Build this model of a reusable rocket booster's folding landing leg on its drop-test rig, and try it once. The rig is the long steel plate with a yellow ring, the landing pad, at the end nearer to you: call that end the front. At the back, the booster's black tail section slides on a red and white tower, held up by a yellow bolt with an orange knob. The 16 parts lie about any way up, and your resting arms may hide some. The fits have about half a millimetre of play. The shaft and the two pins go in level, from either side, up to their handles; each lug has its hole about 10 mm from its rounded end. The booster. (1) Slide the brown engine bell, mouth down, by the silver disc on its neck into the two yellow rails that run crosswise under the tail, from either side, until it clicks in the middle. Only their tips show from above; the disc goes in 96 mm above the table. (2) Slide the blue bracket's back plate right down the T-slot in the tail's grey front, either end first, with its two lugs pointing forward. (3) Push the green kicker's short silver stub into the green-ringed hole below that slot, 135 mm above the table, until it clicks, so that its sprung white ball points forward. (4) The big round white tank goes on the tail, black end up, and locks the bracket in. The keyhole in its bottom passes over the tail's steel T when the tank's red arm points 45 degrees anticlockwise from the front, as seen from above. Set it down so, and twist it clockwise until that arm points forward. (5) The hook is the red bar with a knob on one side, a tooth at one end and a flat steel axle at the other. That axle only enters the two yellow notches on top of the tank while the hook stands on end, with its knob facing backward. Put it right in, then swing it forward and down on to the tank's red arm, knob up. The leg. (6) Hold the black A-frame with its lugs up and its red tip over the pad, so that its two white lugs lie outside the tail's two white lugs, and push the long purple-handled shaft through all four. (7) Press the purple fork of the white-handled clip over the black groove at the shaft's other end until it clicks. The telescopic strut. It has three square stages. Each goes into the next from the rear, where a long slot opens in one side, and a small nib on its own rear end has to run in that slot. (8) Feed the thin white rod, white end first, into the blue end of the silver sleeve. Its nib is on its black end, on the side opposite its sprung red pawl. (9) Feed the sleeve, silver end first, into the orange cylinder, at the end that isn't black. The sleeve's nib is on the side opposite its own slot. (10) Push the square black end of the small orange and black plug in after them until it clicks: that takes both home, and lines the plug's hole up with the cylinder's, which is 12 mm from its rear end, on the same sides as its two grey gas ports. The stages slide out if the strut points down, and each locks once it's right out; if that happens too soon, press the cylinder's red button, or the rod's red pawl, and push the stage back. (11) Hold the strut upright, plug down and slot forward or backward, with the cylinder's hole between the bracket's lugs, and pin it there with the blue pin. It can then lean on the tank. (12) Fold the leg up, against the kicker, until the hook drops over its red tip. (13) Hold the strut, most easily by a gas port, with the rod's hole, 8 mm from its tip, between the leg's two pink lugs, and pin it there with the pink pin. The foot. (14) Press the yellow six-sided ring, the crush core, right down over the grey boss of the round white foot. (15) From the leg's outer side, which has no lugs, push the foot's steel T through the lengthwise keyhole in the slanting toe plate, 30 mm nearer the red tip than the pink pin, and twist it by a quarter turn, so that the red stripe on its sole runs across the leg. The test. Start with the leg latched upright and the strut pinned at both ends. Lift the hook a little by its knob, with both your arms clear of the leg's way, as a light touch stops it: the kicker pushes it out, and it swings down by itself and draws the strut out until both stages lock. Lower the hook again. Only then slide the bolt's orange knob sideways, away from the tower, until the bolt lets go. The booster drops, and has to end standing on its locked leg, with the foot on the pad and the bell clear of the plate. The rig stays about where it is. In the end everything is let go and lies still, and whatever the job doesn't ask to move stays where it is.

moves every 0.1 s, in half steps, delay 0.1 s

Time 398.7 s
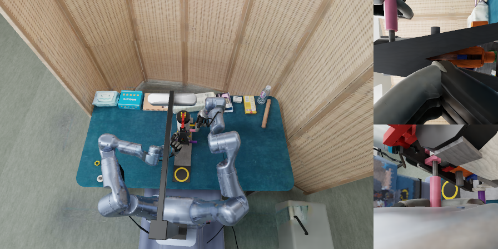C562 R512760377448563442504570572014e528669321 L486774379530495595500600506012e412709337

R482500499
R482500499
R484500501
R486500500
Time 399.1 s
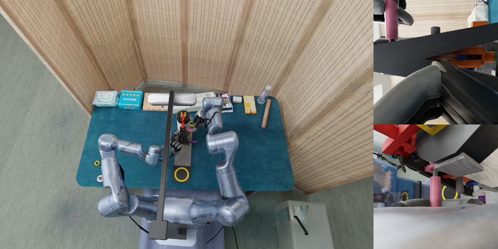C562 R509760377448562442504570572014e527670321 L486774379530495595500600506012e412709337

R492500499
R490498500500500498490
R486498500
R490500502
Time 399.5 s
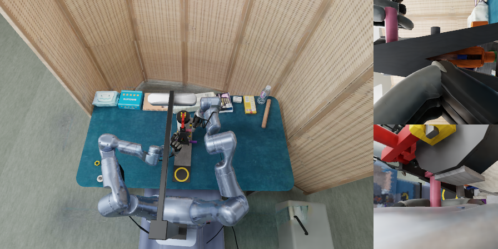C562 R506759377448563442504570571014e525671321 L486774379530495595500600506012e412709337

hold
hold
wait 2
R498500500500500500525 L500500500498500500518
R498500500500500500525 L500500500498500500518
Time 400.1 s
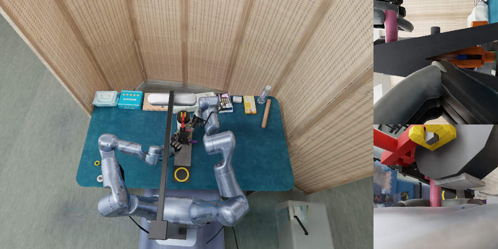C562 R506759377448563442505570571015e525671322 L486774379530495595500600505012e412709337

R498500500500500500515 L500500500500500500511
R504500501500500498505 L492504501500498502505
R504500501 L492506499
R504500499 L494506499
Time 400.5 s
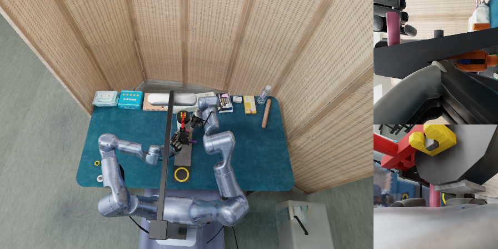C562 R505759377448563442504570571028e525672322 L487774379530494595501600506020e412708337

R504500499 L496504499
R509492506 L487502494
R513486514 L480502489
R515486516 L478500492
